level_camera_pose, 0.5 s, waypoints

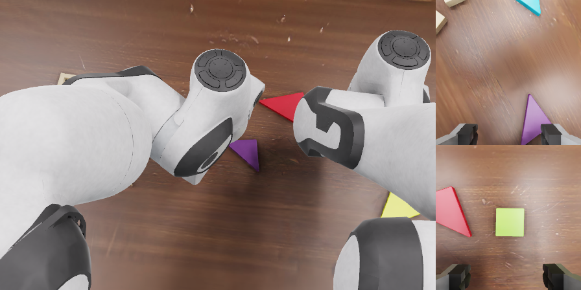R 252 921 365, 1 100 0, 99 -1 -14, 64. L 5 921 334, 0 100 0, 56 0 83, 55. Camera 1020, 0 94 34, 100 0 0
R563730341501600500599499486064 L501730334500600500556500583055

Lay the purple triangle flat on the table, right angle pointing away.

R565739349500600500599500486065 L509739339500600500542500591055
